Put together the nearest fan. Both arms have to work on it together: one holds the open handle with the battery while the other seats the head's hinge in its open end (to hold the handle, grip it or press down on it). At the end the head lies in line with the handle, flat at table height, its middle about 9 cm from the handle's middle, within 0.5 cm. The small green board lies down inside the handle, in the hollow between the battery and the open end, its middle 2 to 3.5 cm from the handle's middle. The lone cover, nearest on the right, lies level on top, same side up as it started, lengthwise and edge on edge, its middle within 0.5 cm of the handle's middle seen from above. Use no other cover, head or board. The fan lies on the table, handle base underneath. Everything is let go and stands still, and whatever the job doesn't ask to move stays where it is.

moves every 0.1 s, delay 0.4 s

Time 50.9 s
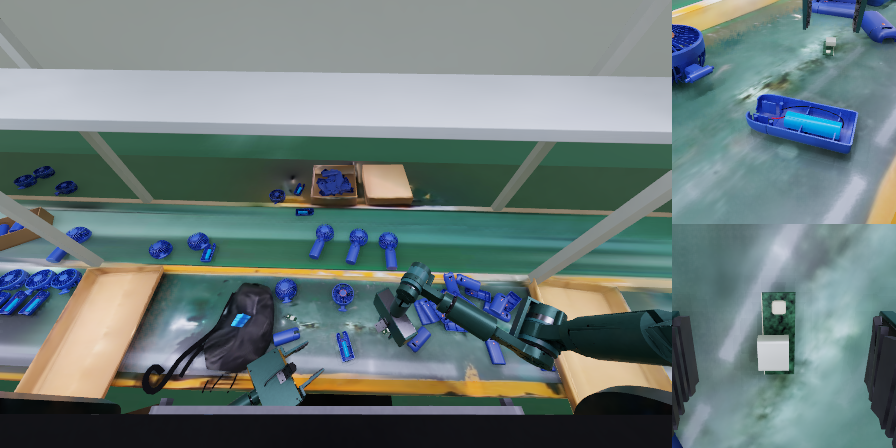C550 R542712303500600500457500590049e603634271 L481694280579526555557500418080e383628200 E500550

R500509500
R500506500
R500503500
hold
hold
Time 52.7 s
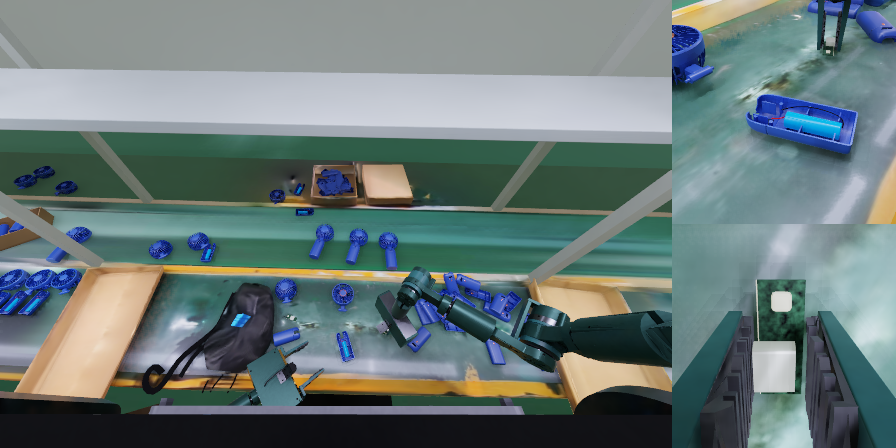C550 R544720304501600500457500590015e604635271 L481694280579526555557500418080e383628200 E500550

R500500500500500500507
R500495500
R500489500
R495476500500501500500
R490465500500502500500
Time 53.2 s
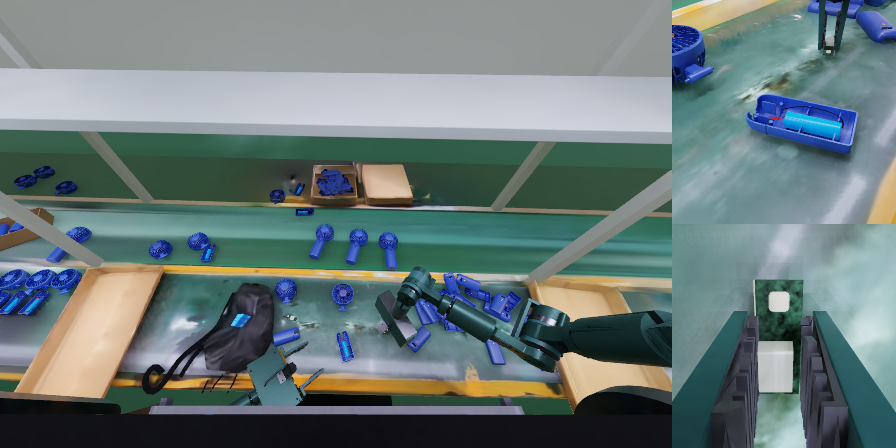C550 R544720304500600500457500590013e604635271 L481694280579526555557500418080e383628200 E500550

R468475501500505500500
R447488500500507500500
R438492500500507501500
R438493501500507501500
R443495500500506500500
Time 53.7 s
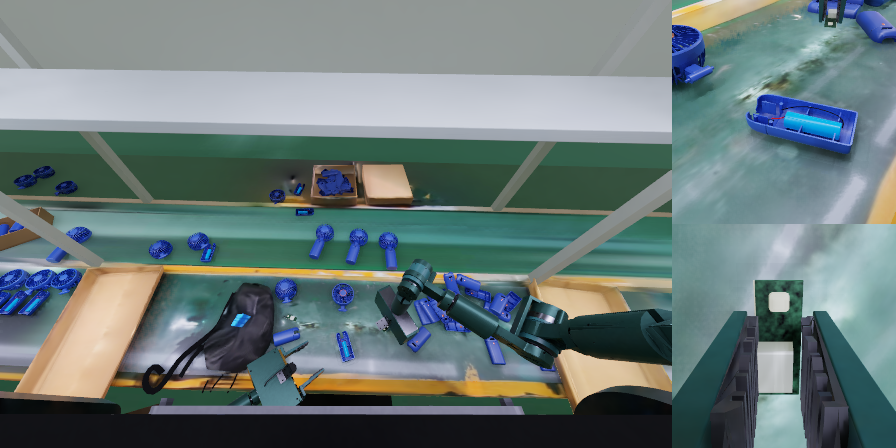C550 R540709304501600500460500591014e601634272 L481694280579526555557500418080e383628200 E500550

R449497499500505500500
R468505494501503501500
R485513490
R496513491e499498504
R498508495e502498508
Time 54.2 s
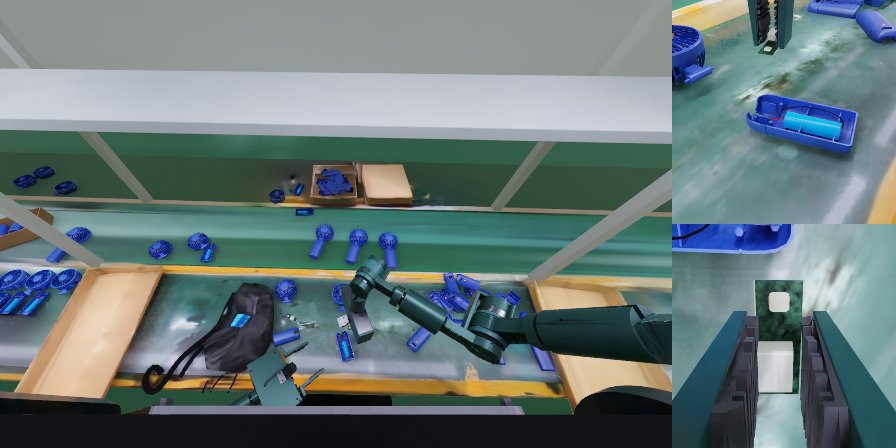C550 R510706304501600499472501596014e573627274 L481694280579526555557500418080e383628200 E500550

R500505498
R500503498
hold
hold
hold
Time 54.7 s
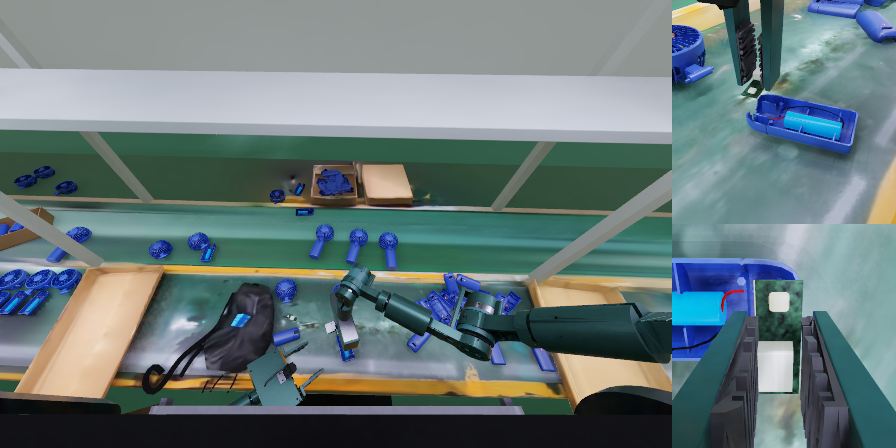C550 R503710301499600500473500596014e567624274 L481694280579526555557500418080e383628200 E500550

hold
R500506497
R500512494
R501512494
R501510495
R501507497
R501504498e501498507
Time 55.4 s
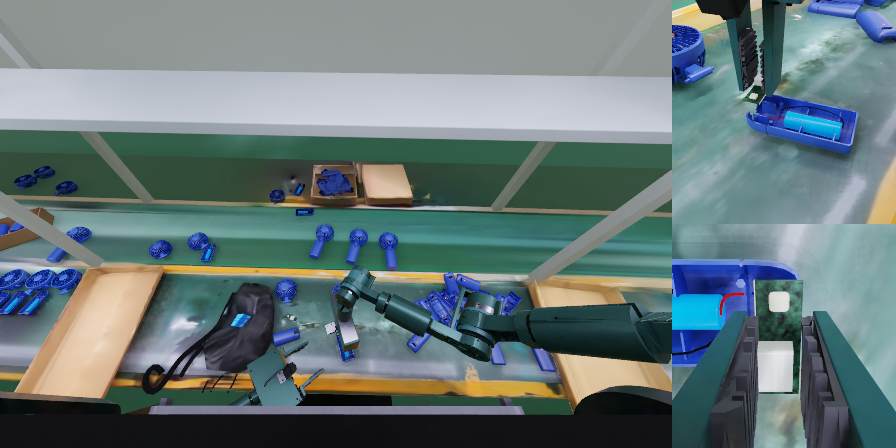C550 R503712300500600501474499596014e567624274 L481694280579526555557500418080e383628200 E500550

R500502499e501497508
hold
hold
hold
hold
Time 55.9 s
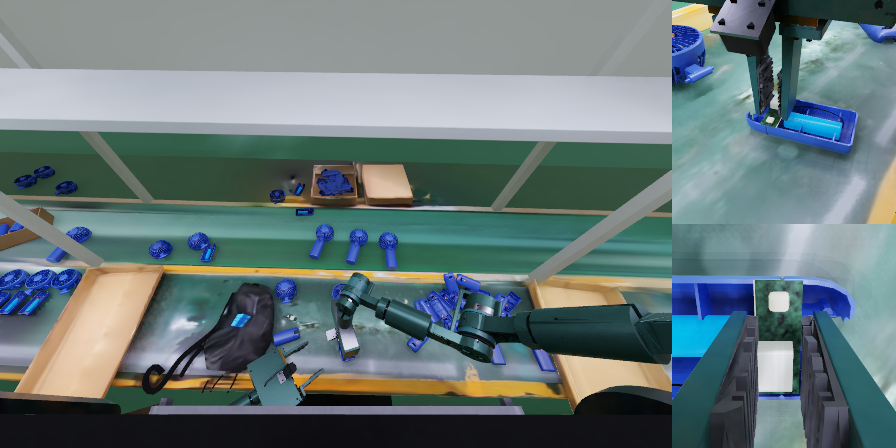C550 R503716297500600500474500596014e567625273 L481694280579526555557500418080e383628200 E500550

R500501500499500500514
R500501500499500500510
hold
hold
hold
hold
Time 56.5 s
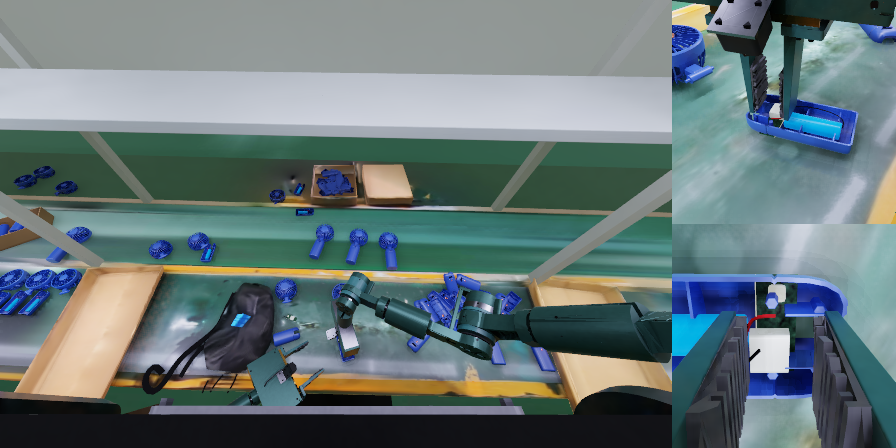C550 R503716297500600500474500596023e567624274 L481694280579526555557500418080e383628200 E500550

hold
R500494500
R500487501
R501471505500501501500
R502458508500502502500
R507459523500504507540 L504503501498500503460
R513461537499506511540 L508506503496500505460
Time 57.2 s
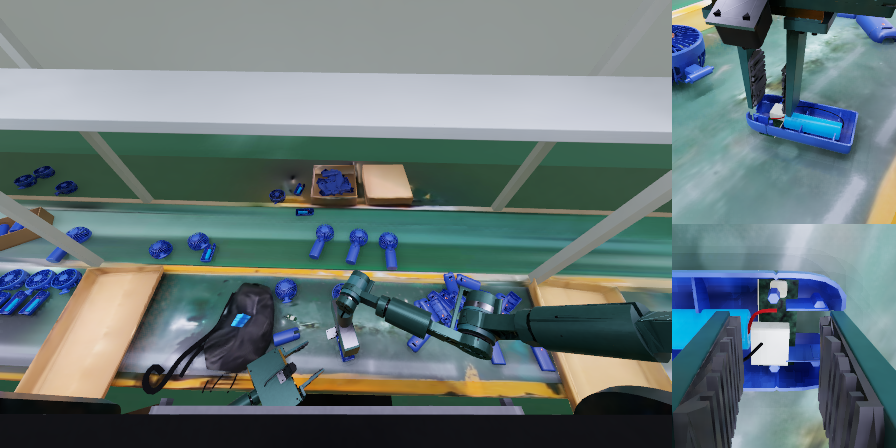C550 R503714297500600499474500596024e569625275 L481694280579526555557500418080e383628200 E500550

R521480550498510515540e545505522 L518511508492500510460
R523498557497513519535e551507516 L526517512489500516460
R525505557497513519524 L528517513488500518460
R523507554497512518512 L527518512487500519470
R512513536498508511500 L523516512493500510481
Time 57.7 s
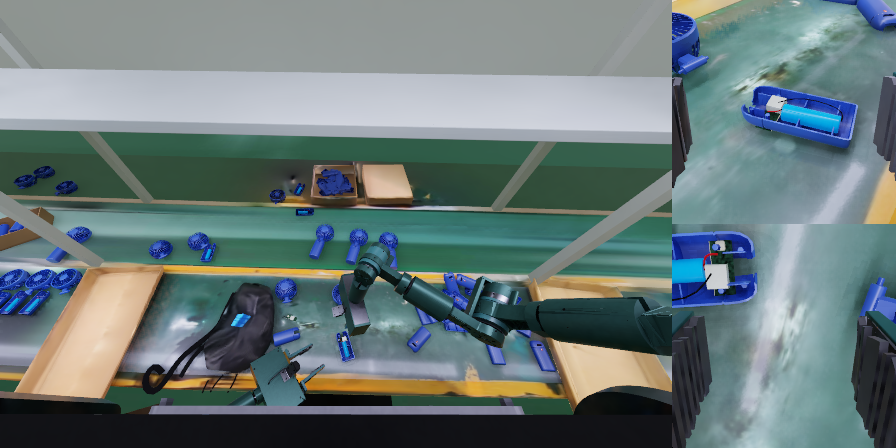C550 R506694310485599499482498598051e580626281 L484696280577535553557500418054e386628201 E500550

R501518520499505505500 L520514512499500501493
R495514508500502503500 L511512508
R495509502 L507507505
R496505500 L503505503
R498503500 L502502502
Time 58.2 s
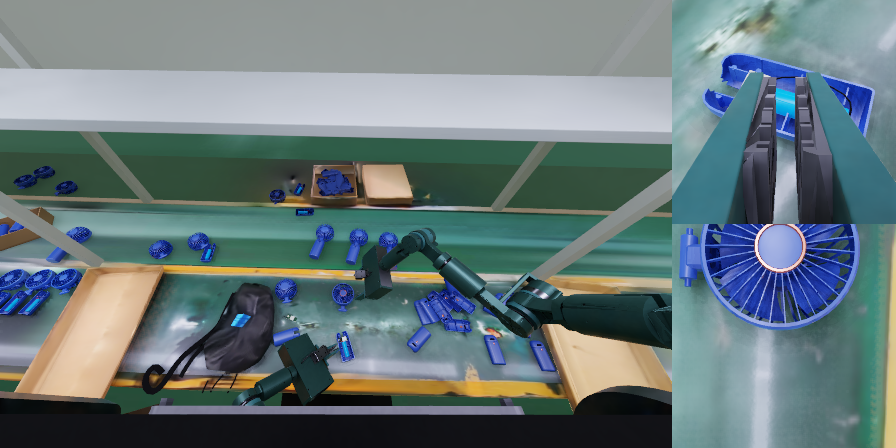C550 R516698336458591501502500600080e598628286 L498705287565562545557500418006e405629205 E500550

L501501501e496504505
Le495503504
hold
hold
hold
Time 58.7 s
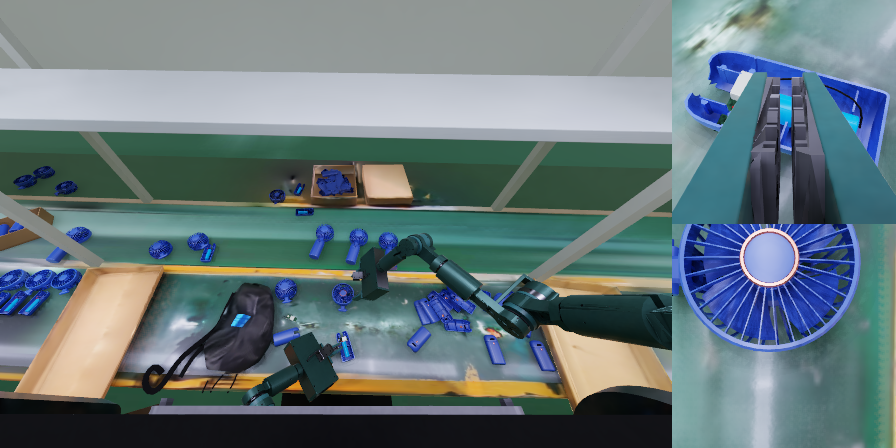C550 R514701336456590501503500600080e596628285 L501708289565562545557500418005e409630208 E500550

hold
hold
R500506500 L504503502
R500511499 L507505504
R500517497500502500500 L509506505
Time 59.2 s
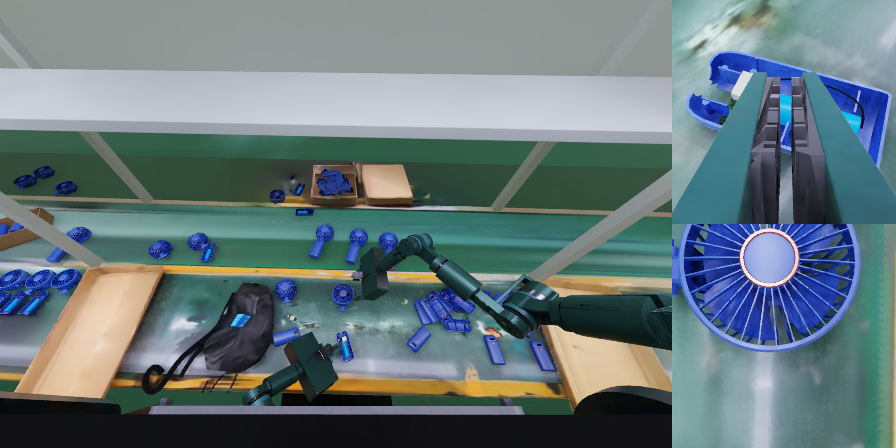C550 R514701336456590501503500600080e596628285 L500708289565562545557501418005e408631209 E500550

R500523496 L510508505
R498519497 L507507504
R495513498500501500500 L504505503
R493507499 L502504502
R493504500 L501503501
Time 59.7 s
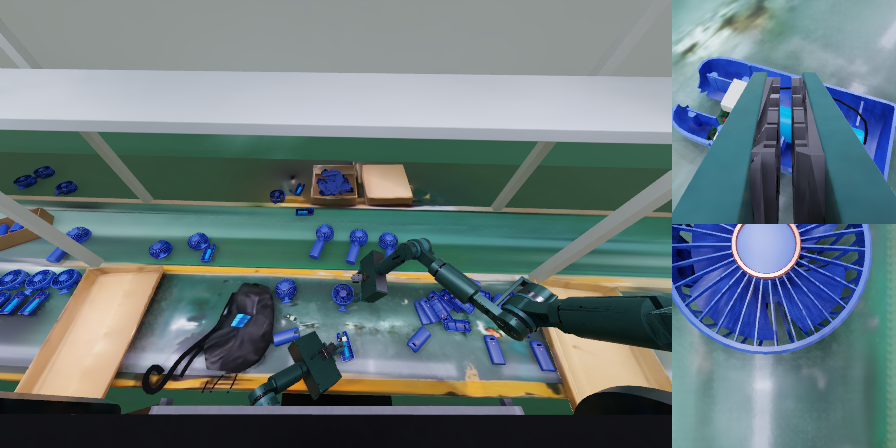C550 R514707336456590502504500600080e595628284 L503711290565562545557500418005e411631211 E500550

R495502501
R497501500
hold
Le496503503
Le496503503
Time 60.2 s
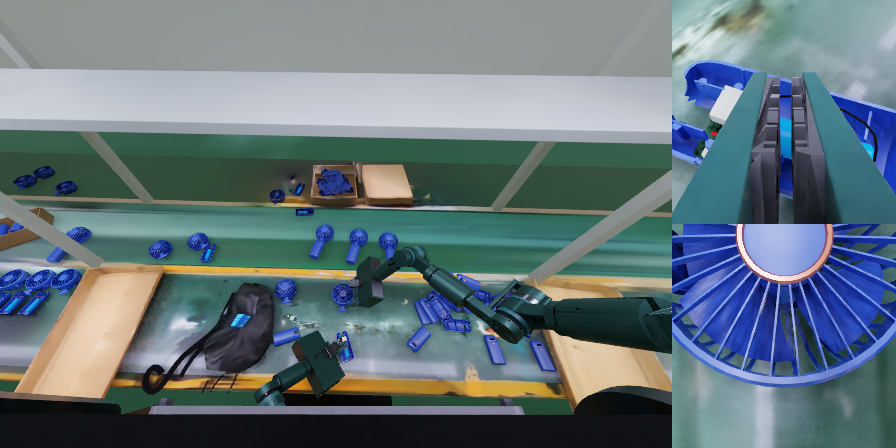C550 R512712335456590502505500600080e591629283 L505713291565562545557500418005e413631213 E500550

hold
hold
hold
hold
hold
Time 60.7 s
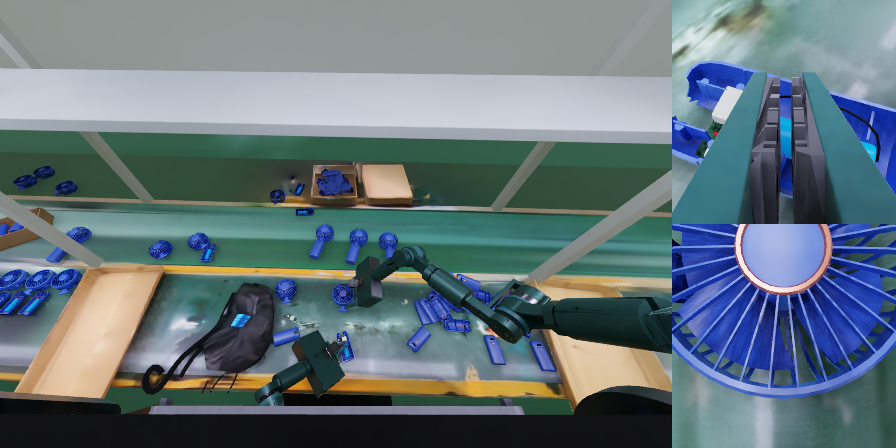C550 R511712335456590502505500600080e591628283 L505713291565562545557501417005e413632214 E500550

L500502500
L500503500
L500504500
L500503500
L500503500
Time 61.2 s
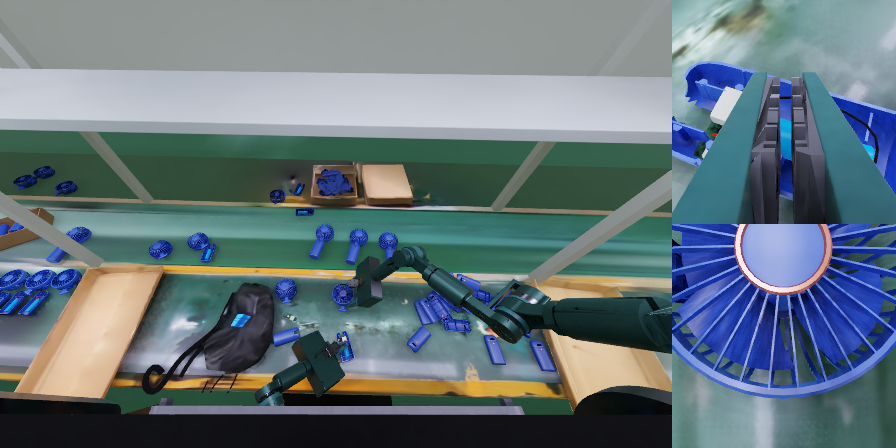C550 R511712335456590502505500600080e591628283 L505713291565562545557500418005e413632214 E500550

L500504500
L500503501
L500502501
hold
hold
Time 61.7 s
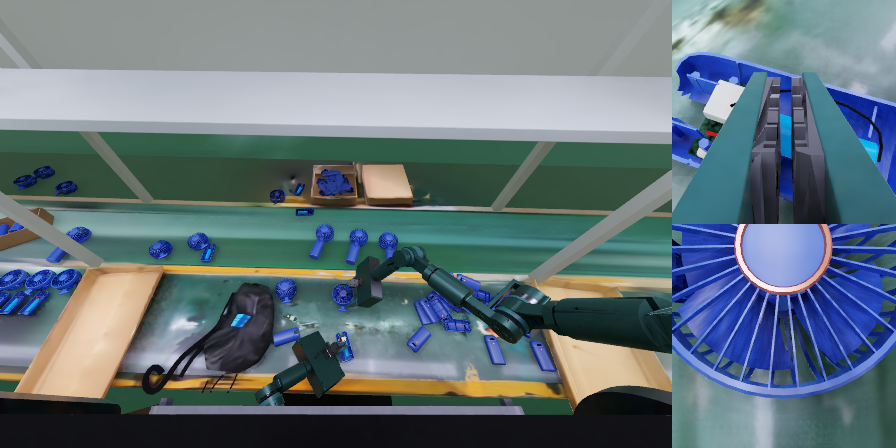C550 R511712335456590502505500600080e591628283 L505714291565561545557500418005e413632214 E500550

hold
R500500501500500500495
R500500500500500500495
R500500500500500500492
R500501500499500500492
R500501500500500500492 L499501500
R500500500500500500495
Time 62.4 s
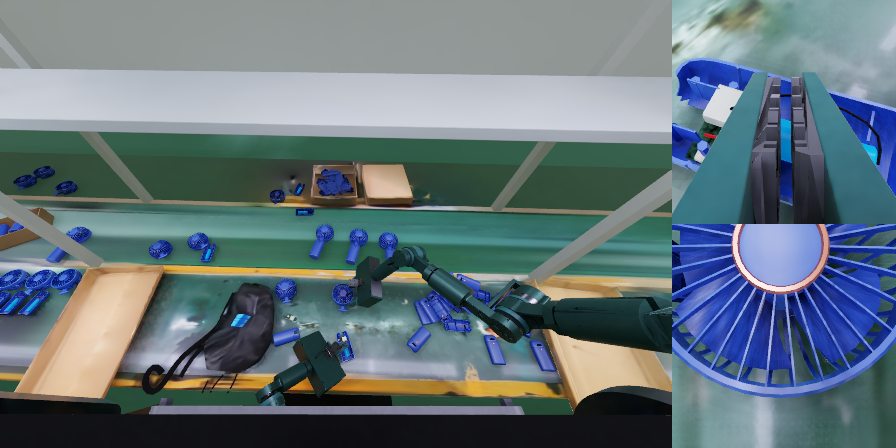C550 R511712335456590502505500600077e591628283 L506714291565561545557500418005e414631214 E500550

R500501500500500500495
R499495499500500500506
R499489497
R498488487500493500500
R497489478500486500500 L500502500
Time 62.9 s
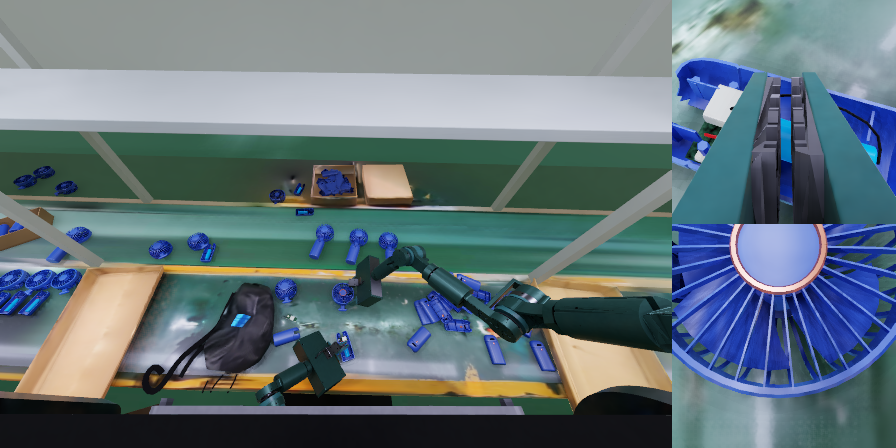C550 R511712335456590502505500600076e591628283 L506714291565561545557500418005e414632214 E500550

R497494473500482500500 L500502500
R496497470500480500500
R495503476500487499500
R494508484500495500500
R496508490 L499501500
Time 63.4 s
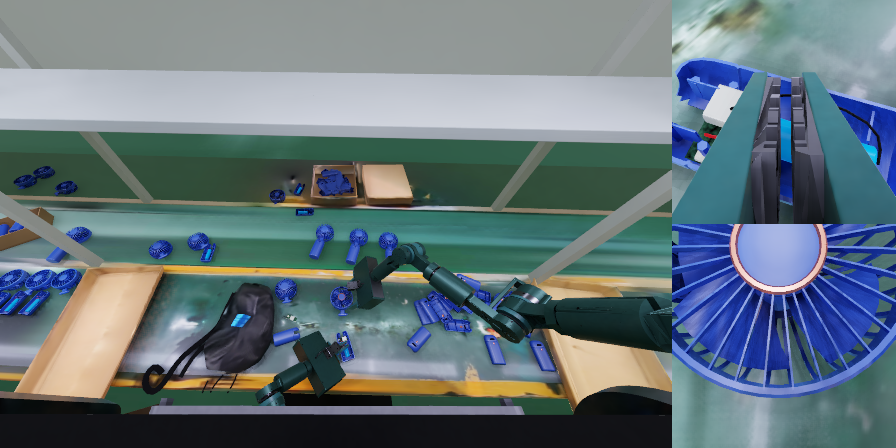C550 R510707328456590496491500600076e592629283 L506714291565561545557500418005e414631214 E500550

R498507493
R498504496
R499503498
hold
hold
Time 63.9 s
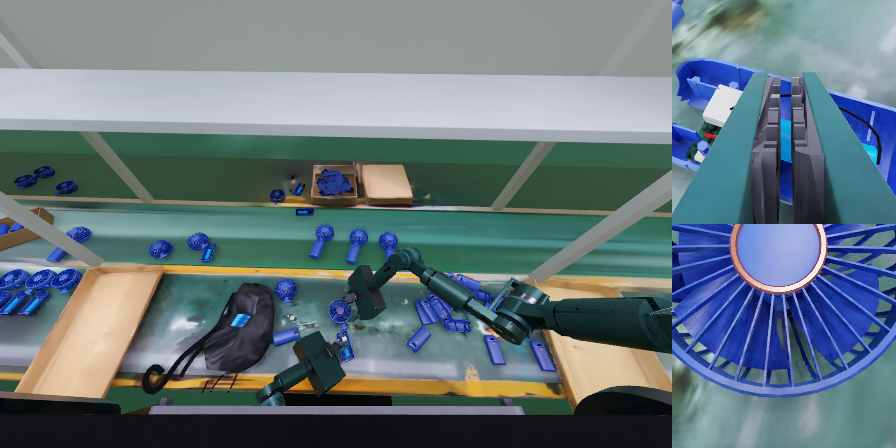C550 R508709319458590489475500597076e592629282 L506714291565561545557500418005e414631214 E500550

L500502500
L500502500
hold
hold
L499501500
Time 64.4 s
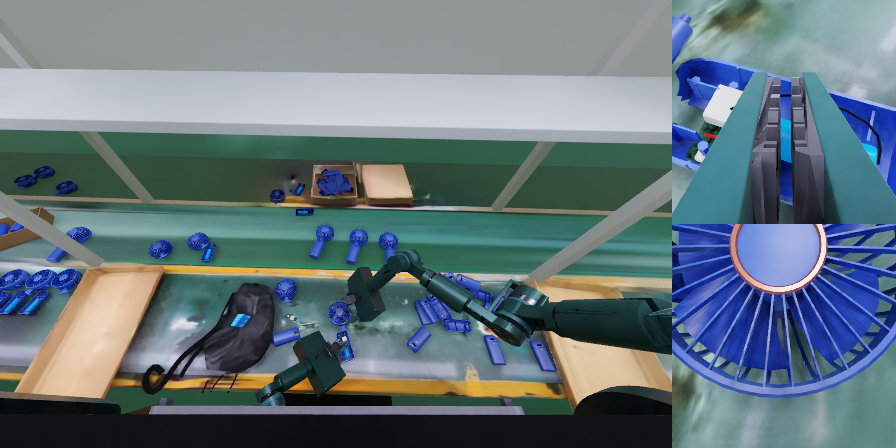C550 R507710318458590489475500597076e592629282 L506714291565561545557500418005e414632214 E500550

R498503496 L499500500
R496505493
R496506493 L500502500
R497506494
R498504496
R499502498 L499500499
hold
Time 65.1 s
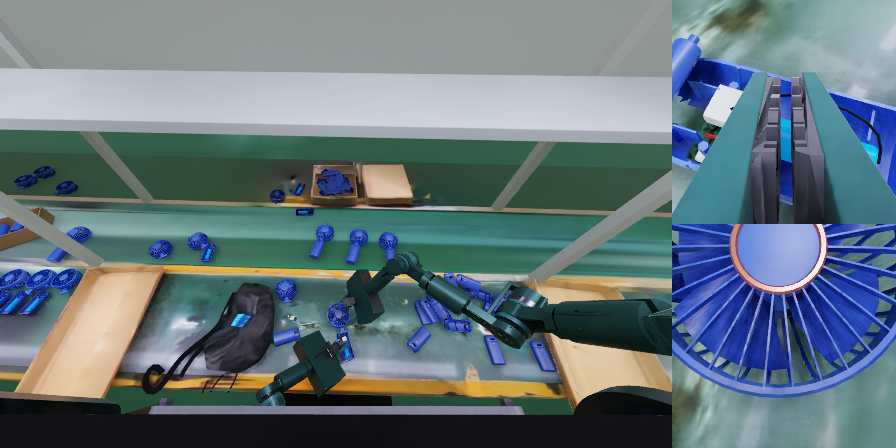C550 R506711317458590489474500597076e591630281 L506714291565561545557500418005e414632214 E500550

hold
hold
L500501500
R500501500500500500514
R500501500500500500505
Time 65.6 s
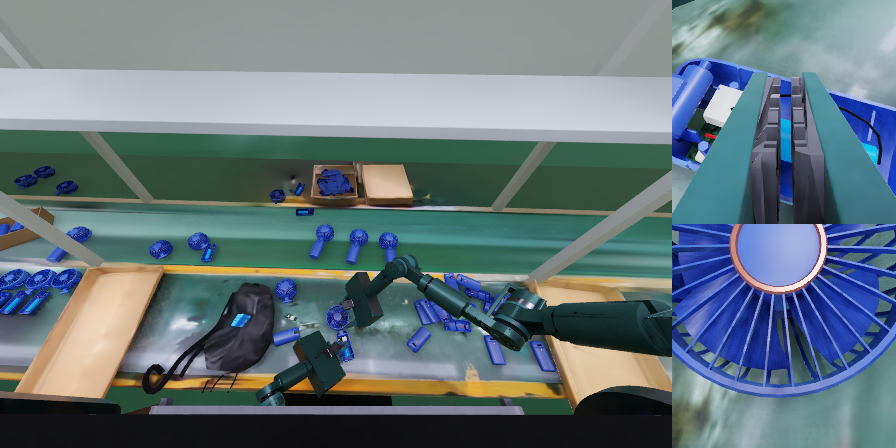C550 R506712315458590489474500597076e590630280 L506714291565561545557500418005e414632214 E500550

hold
hold
hold
hold
R503499504
R507498507
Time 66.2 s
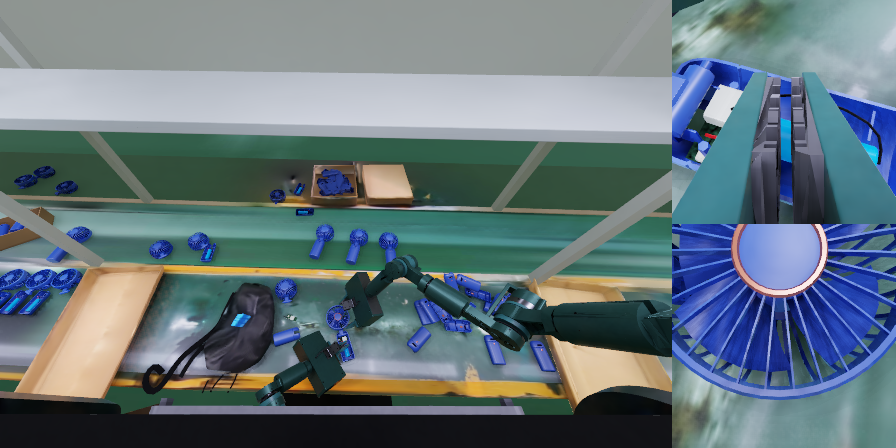C550 R506712315458590489474500597080e591630280 L506714291565561545557500418005e414632214 E500550

R511496508 L500494500
R514494509 L500487500
R521489506501498497500 L495481499501500499540
R529484502502495495500 L491479496501501497540
R542487492504491492495 L477480491504504492540e448508499
R553491483506489489495 L464480488507506488540e434506498
R556498476507488487492 L455482484509508486540
R556502472507487487492 L453478484510508484532
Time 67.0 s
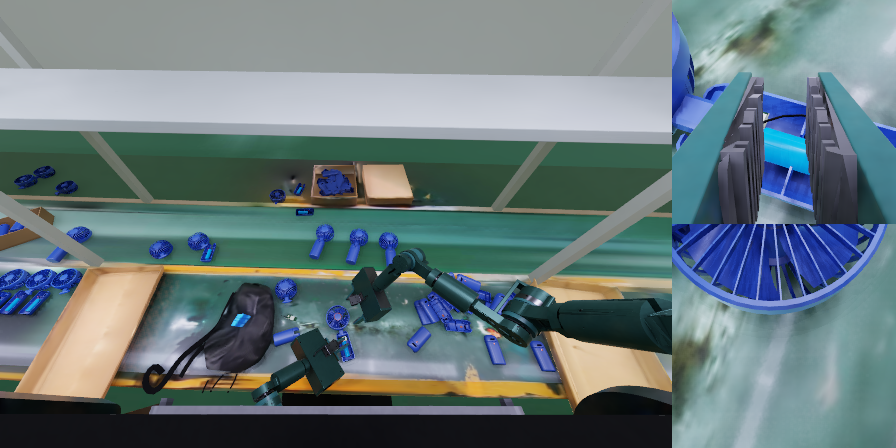C550 R514708318460591489472500596080e597630281 L504708292566560545556501417020e407632213 E500550

R556503471506486487492 L463484487507506488521
R556503472507486486492 L475490491504504492509
R553507474506489488492 L486493494503503495500
R550511476505491490492 L491496497502502497500
R536515485502495495492 L495497498
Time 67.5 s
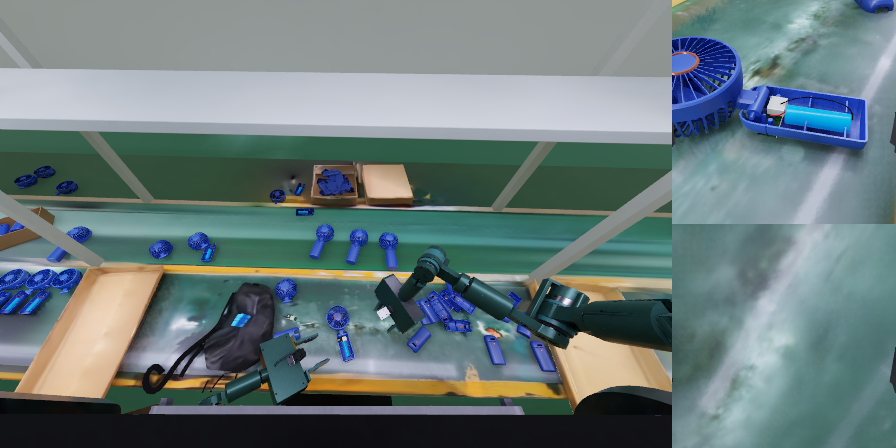C550 R541704307483598493450497587069e616630280 L485697285583535543546500411075e379633212 E500550

R522517492500499499494 L498499498
R513512496
R508508497
R504505498
R503503499
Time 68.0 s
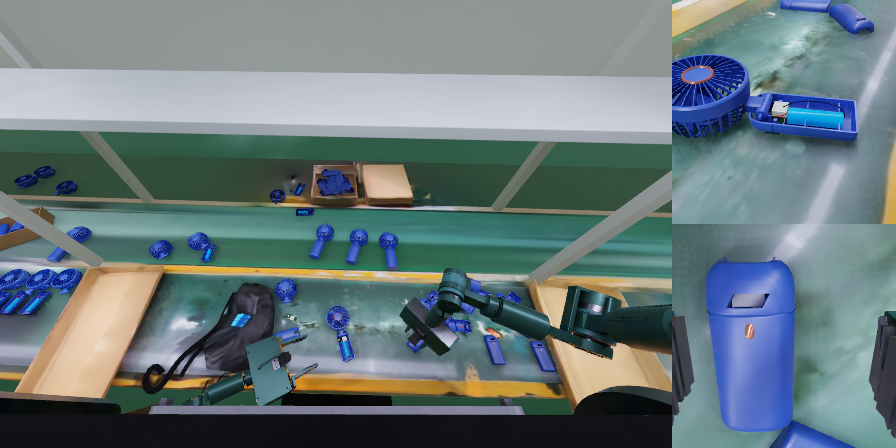C550 R565709295500600500437500578056e631629275 L478694283587527541543501410080e372632212 E500550

hold
hold
hold
hold
R503504503
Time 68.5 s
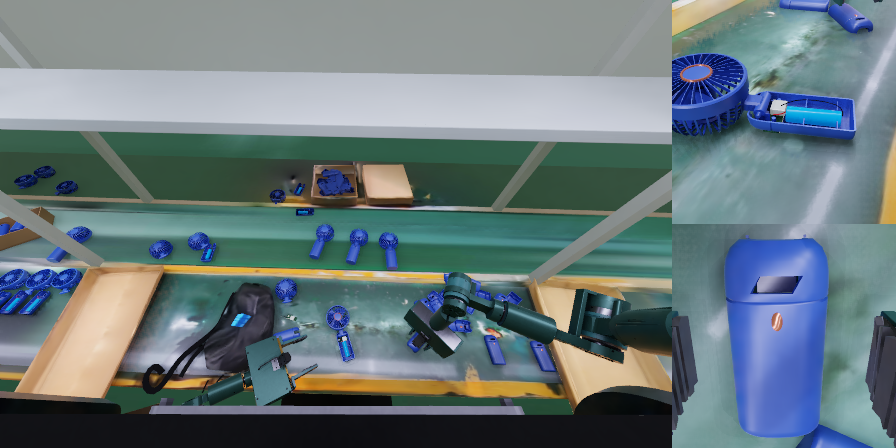C550 R568712294500600500437500578054e634628273 L478694283587527541543501410080e372632212 E500550

R506508506500499500500
R506512505
R504515503
R501513501
R500509500
R500505500
R500504500
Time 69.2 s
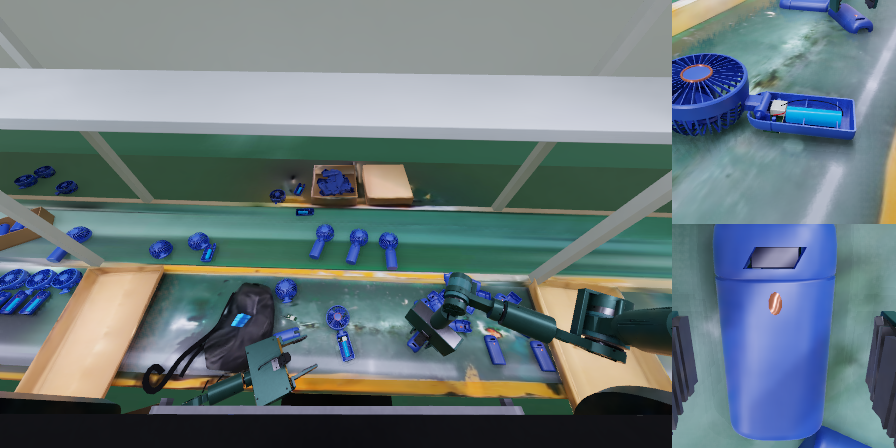C550 R570716296500600500436500577054e635628273 L478694283587527541543501410080e372631212 E500550

R500502500
hold
hold
hold
R500501500500500500495
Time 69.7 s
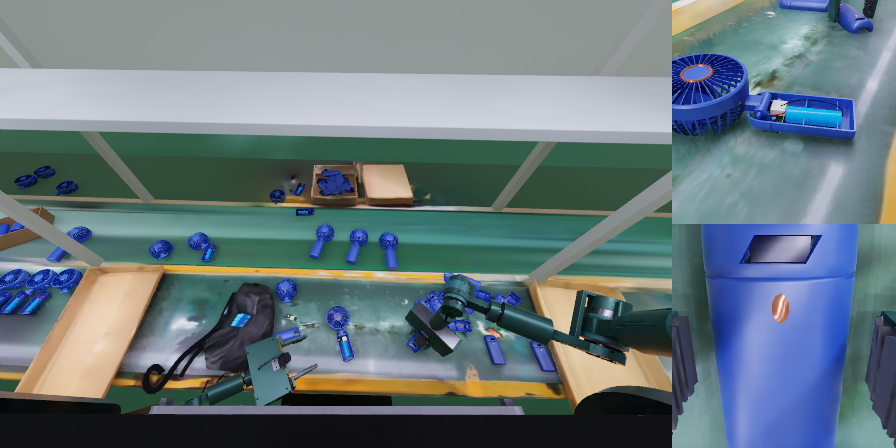C550 R571720296500600500437500577054e634628272 L478694283587527541543501410080e372631212 E500550

R500501500500500500495
R500500500500500500494
R500500500500500500494
R500501500500500500494
R499501500500500500494
R500500500500500500494
R500500500500500500494
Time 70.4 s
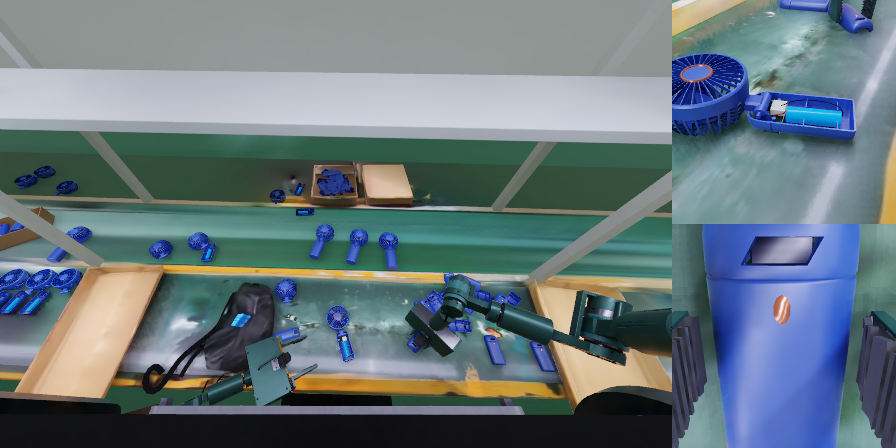C550 R571720296500600500437500577047e634628272 L478694283587527541543501410080e372631212 E500550

R500501500500500500495
R500501500500500500495
R499494500500500500507
R497487500
R490474499
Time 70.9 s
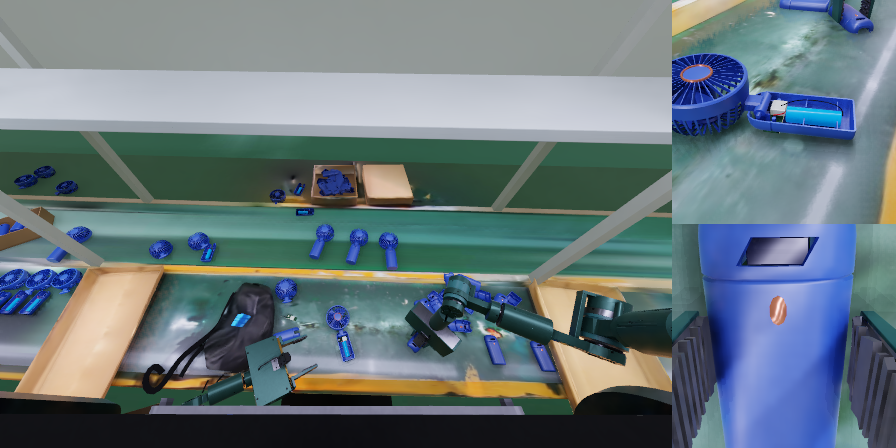C550 R571720296500600500437500577042e634628272 L478694283587527541543501410080e372631212 E500550

R484463498
R478474499500513500500
R474487498500526500500
R469494494500529500500
R466498493500531501500
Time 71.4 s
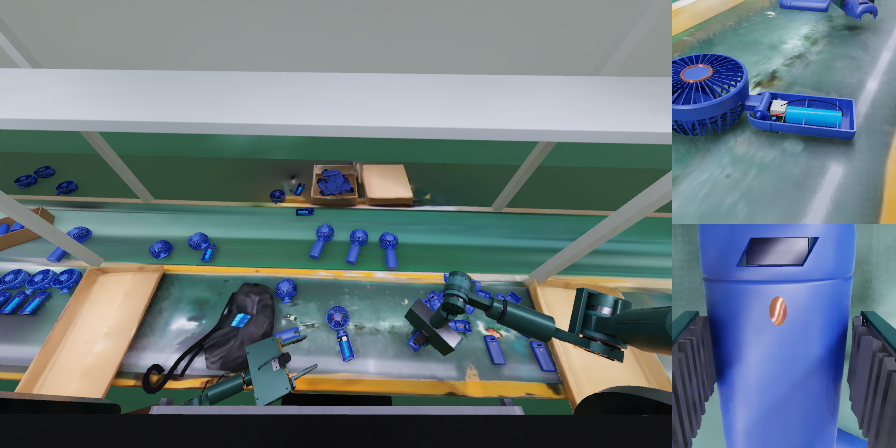C550 R568711296501600500436500577042e632629273 L478694283587527541543501410080e372631212 E500550

R465500493500532501500
R465501493500532500500
R464500493500532500500
R463500494500532500500
R463500493500532501500
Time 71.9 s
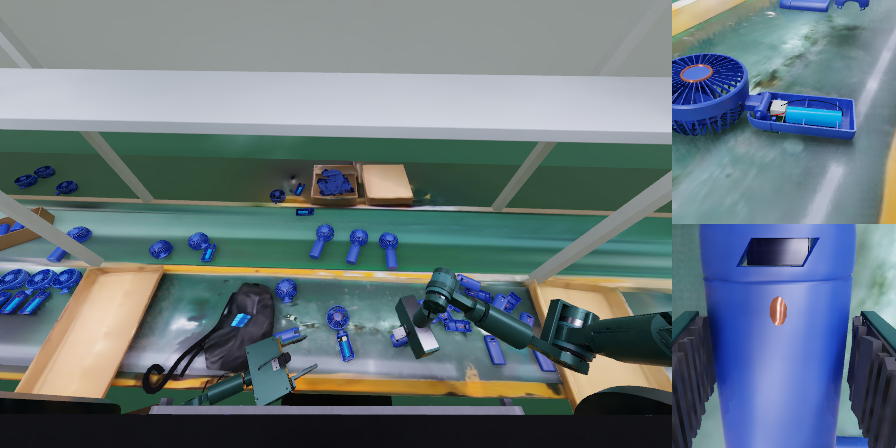C550 R552705294500600501482499598042e617634268 L478694283587527541543501410080e372631212 E500550

R464500493500532501500
R465501493499531500500
R465501493499531500500
R462502493500531501500
R458504493500529501500
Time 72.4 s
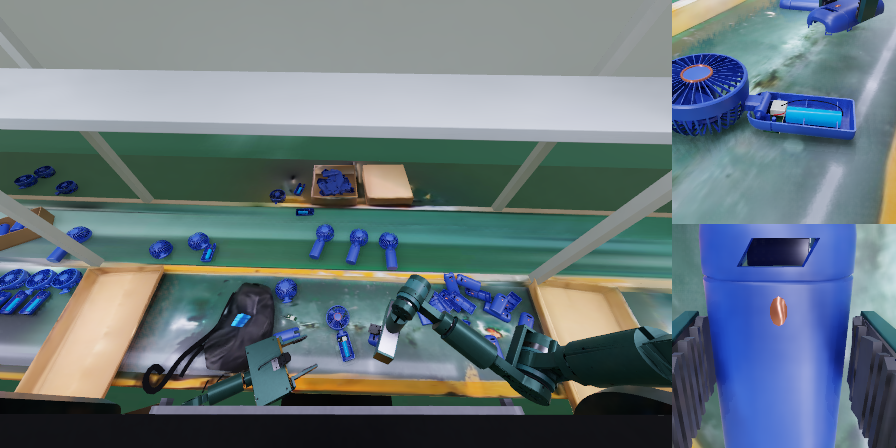C550 R534705291500600501545499589042e593637257 L478694283587527541543501410080e372631212 E500550

R459507492500526500500
R460508493500525500500e470486507
R472508497500518500500e484491516
R484507503501510500500
R494507504500505500500
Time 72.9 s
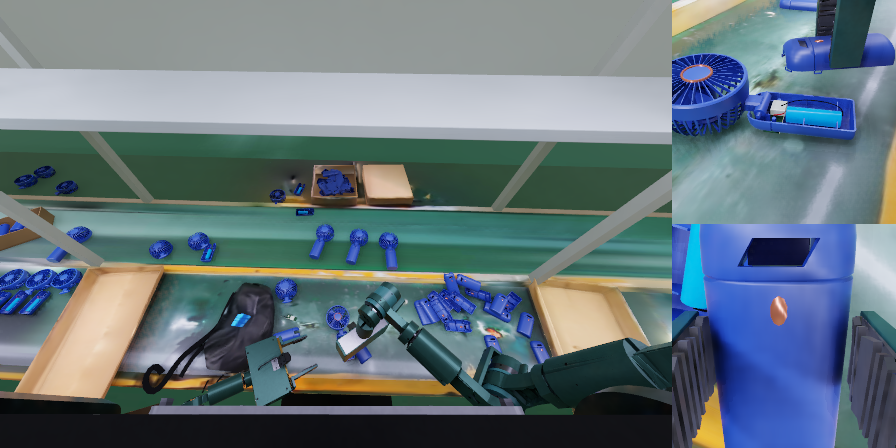C550 R514707288500600500587500549042e571633248 L478694283587527541543501410080e372631212 E500550

R500507505e507502516
R501505505e510503519
R502503504
R501502502
hold
